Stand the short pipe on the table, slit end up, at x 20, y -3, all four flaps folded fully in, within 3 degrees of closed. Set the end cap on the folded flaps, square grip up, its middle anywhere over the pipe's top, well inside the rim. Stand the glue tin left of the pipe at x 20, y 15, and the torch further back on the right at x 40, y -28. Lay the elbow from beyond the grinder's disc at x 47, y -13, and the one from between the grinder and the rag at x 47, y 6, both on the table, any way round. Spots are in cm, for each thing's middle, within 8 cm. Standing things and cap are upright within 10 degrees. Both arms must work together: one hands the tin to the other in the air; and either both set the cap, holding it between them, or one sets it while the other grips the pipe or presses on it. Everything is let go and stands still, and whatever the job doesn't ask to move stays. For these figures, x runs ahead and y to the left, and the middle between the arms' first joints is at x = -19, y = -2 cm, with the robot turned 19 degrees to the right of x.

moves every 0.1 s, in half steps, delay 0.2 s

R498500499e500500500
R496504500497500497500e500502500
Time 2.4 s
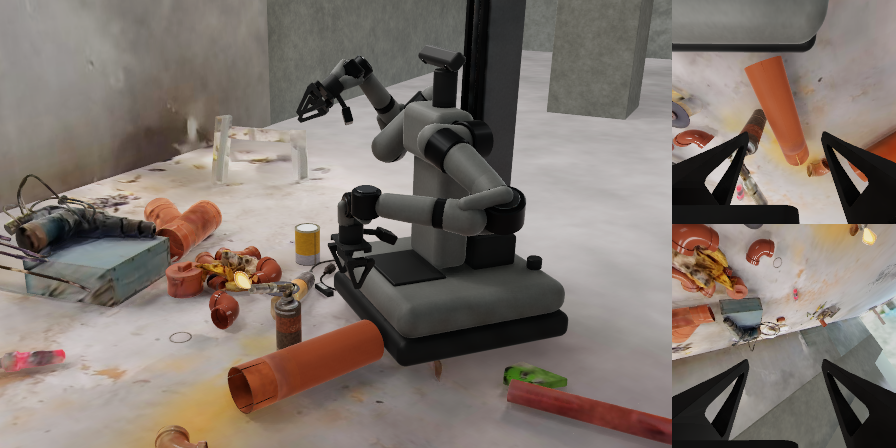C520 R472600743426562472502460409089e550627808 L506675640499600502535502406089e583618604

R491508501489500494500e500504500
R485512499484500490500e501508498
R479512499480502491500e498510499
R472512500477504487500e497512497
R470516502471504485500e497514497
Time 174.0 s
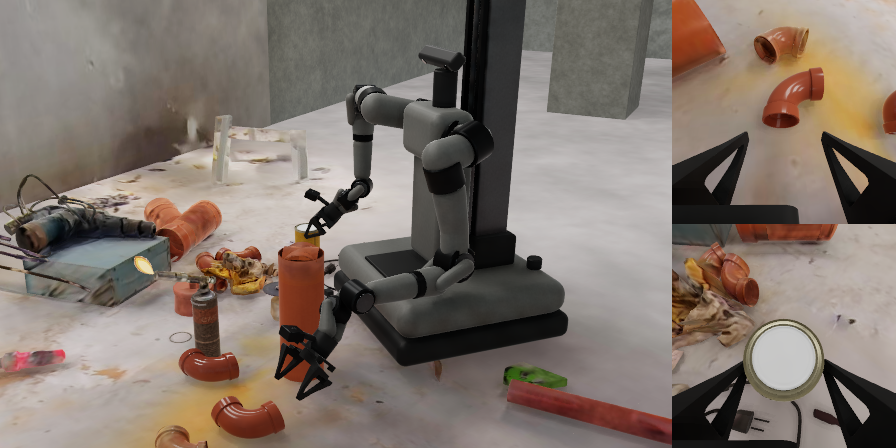C520 R476714823432570522530499596090e520599805 L471717593439568461444497583089e569670657

R492518497
R492518497
R492516497
R492516497
R495514496
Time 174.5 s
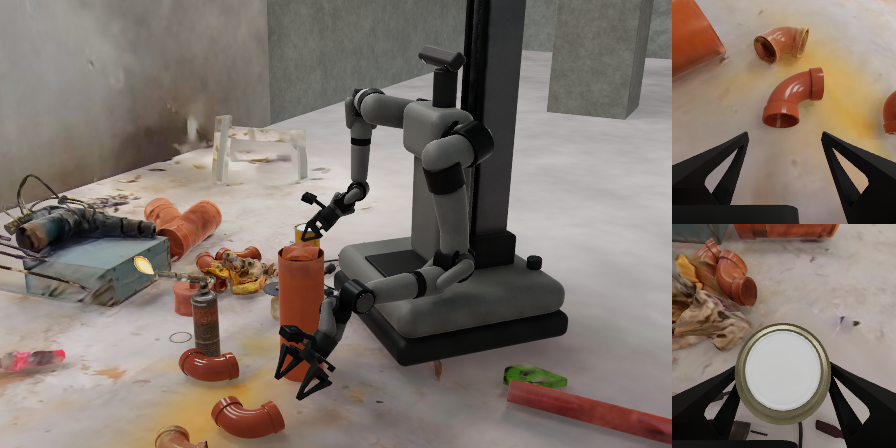C520 R473717824432570522530499596090e519602805 L471717593439568461444497583089e569670657

R498510495
R500508496
R501506496
R501506496
R502506494
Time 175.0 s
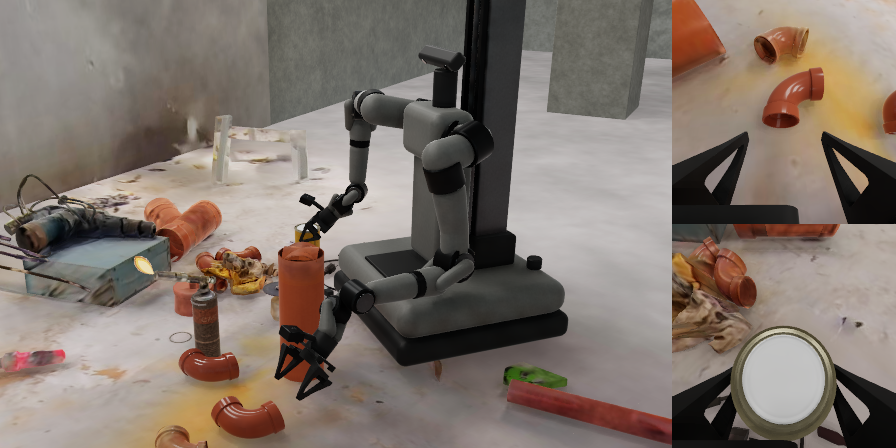C520 R471718824432570522530499596090e519603804 L471717593439568461444497583089e569670657

R502506494
R501504496
hold
hold
hold
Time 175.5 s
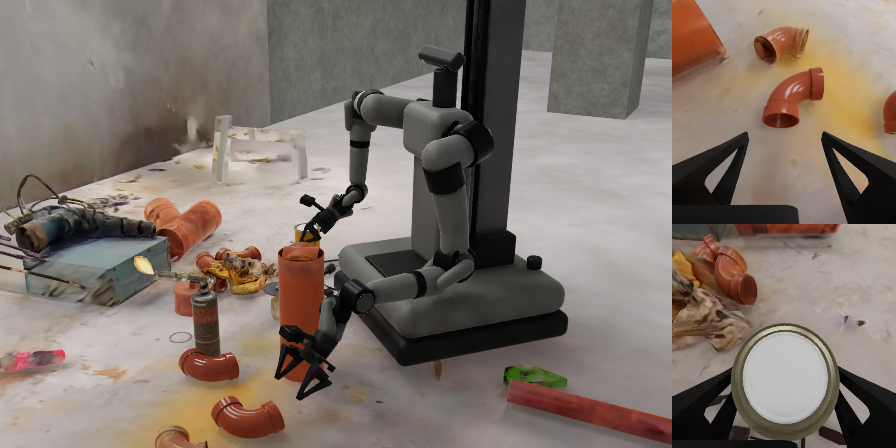C520 R472719824432571521529500596090e519604804 L471717593439568461444497583089e569670657

R500500500500498500460
R500500500498498499460
R500452500500498500460
R500404500500498500460
R494364511504500501460
R466342528509500510490
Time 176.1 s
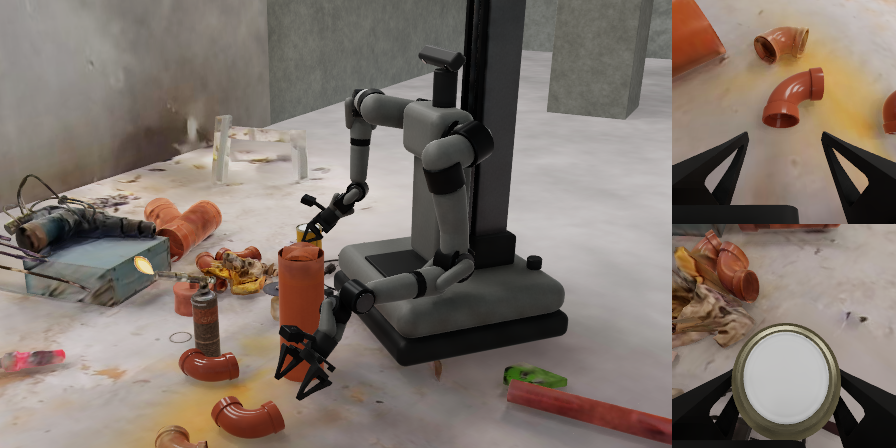C520 R475717821435574518528502596084e520599805 L471717593439568461444497583089e569670657

R466340528508500512490
R484354520506500507490
R493408514505500504490
R488452515506500507490
R488482508504498506490
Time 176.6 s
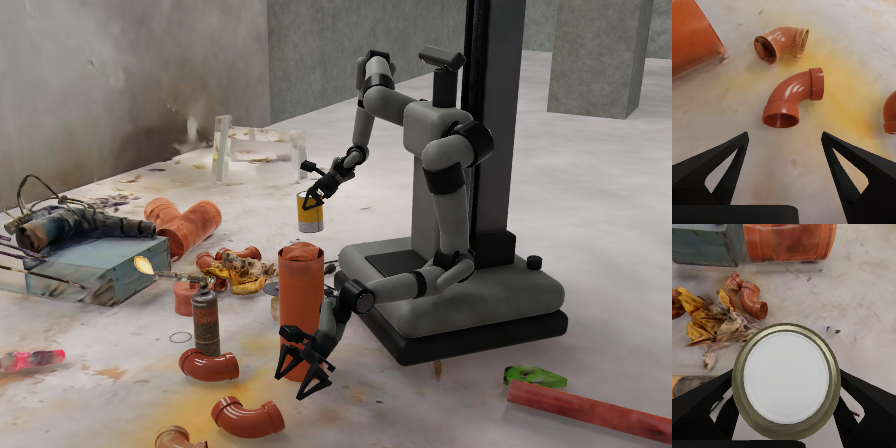C520 R474688823435574519529501596084e528573803 L471717593439568461444497583089e569670657

R489486502
R489486502
R490486503
R492486505
R494488504
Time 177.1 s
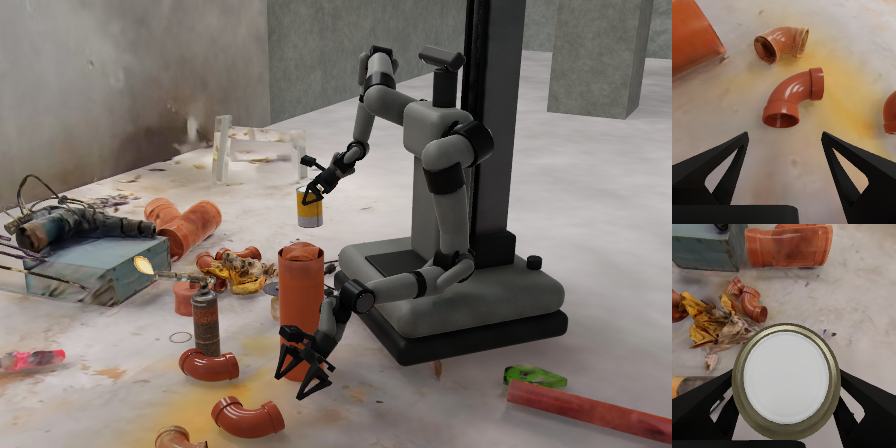C520 R474685823434573519528501596084e530570803 L471717593439568461444497583089e569670657

R496492505
R497496501
hold
hold
R494502493498498499490e500502500
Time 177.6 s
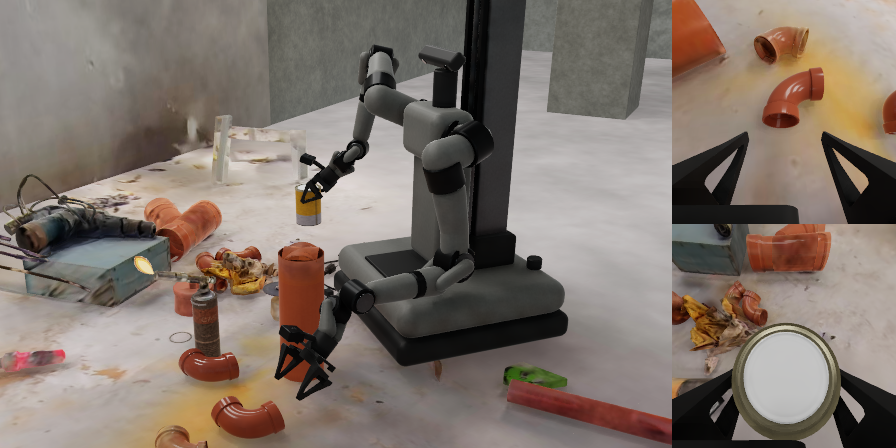C520 R473684823433572519528500596084e530570803 L471717593439568461444497583089e569670657

R478510473494490500490e495508502
R457522437487480501490e489520507
R436530397482468504490e482534508
R418534359475456504490e474544507
R406528327473446505490e466550507
R402518304472440507490e458556499
